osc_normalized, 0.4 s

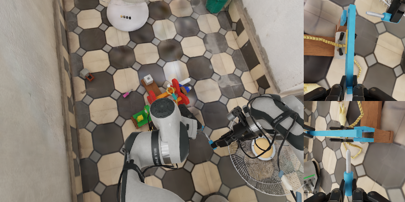R 296 -234 173, -20 65 -74, 27 -69 -68, 15. L 344 -71 183, -24 -27 -93, -89 -34 32, 16. Camera 308 115 1003, 27 -14 -95, -21 -97 8

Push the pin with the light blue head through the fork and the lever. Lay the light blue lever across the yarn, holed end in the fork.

[-0.019, 0.021, -0.180, 0.056, 0.044, -0.041, 1.00, 0.000, -0.001, 0.000, 0.001, -0.004, -0.002, 1.00]
